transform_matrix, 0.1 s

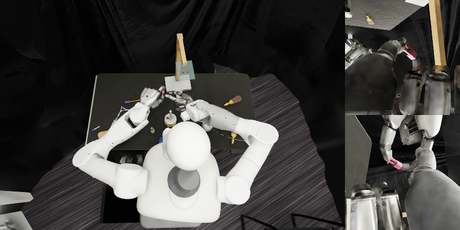R 468 102 304, 9 99 -10, -57 13 81, 88, tips -54 -52 202, -52 -154 201, -17 -80 100, 3 -81 93, 21 -87 83. L 488 135 301, 56 -38 -74, 80 1 60, 27, tips -34 85 197, -35 123 199, -13 80 100, 8 81 93, 26 87 83. Camera 1 43 1275, 35 2 -94, 9 -100 1
right matrix: -0.818 -0.569 0.087 0.468 0.013 0.133 0.991 0.102 -0.576 0.811 -0.102 0.304; gripper: 0.088; thumb: -0.054 -0.052 0.202; index: -0.052 -0.154 0.201; middle: -0.017 -0.080 0.100; ring: 0.003 -0.081 0.093; little: 0.021 -0.087 0.083
left matrix: 0.223 0.798 0.559 0.488 0.926 0.006 -0.378 0.135 -0.305 0.602 -0.738 0.301; gripper: 0.027; thumb: -0.034 0.085 0.197; index: -0.035 0.123 0.199; middle: -0.013 0.080 0.100; ring: 0.008 0.081 0.093; little: 0.026 0.087 0.083

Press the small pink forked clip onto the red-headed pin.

right matrix: -0.819 -0.568 0.087 0.468 0.012 0.134 0.991 0.102 -0.574 0.812 -0.103 0.304; gripper: 0.087; index: -0.052 -0.153 0.201
left matrix: 0.222 0.799 0.559 0.488 0.926 0.007 -0.377 0.135 -0.305 0.601 -0.739 0.301; gripper: 0.000; index: -0.034 0.123 0.199
